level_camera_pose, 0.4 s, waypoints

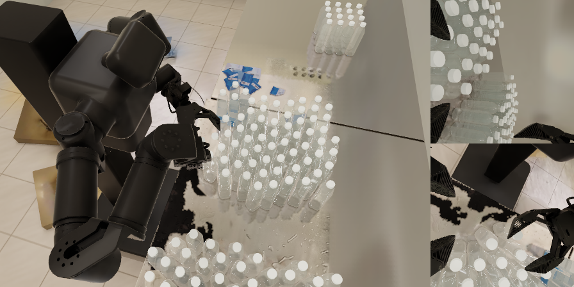R -75 824 472, -7 93 37, 98 0 19, 57. L -8 905 616, 64 20 -74, -75 -1 -66, 86. Camera 1148, 0 84 55, 100 0 0
R481706368493593537598500519057 L498726404564520426425499434086

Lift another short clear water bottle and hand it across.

R481706368493593537598500519058 L488727380522524405403501478086
